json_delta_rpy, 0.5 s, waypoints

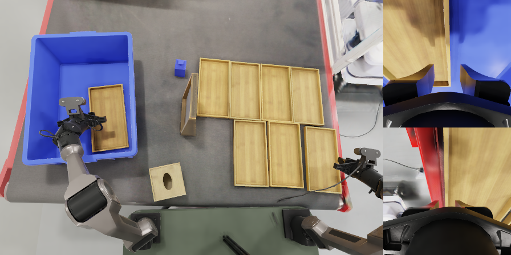R 256 -501 55, 47 -4 -88, 8 100 -1, 25. L 419 536 65, 53 7 -84, -12 99 1, 35. Camera 149 205 952, 25 -8 -96, 0 -100 8

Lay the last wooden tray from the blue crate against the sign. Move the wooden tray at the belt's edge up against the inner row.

{"right": {"position": {"x": 3.5, "y": 2.4, "z": 4.8}, "rotation": {"roll": 1.7, "pitch": -0.5, "yaw": 0.0}}, "left": {"position": {"x": 6.6, "y": 1.7, "z": 3.3}, "rotation": {"roll": -0.7, "pitch": -2.1, "yaw": 2.2}, "grip": 0.42}}
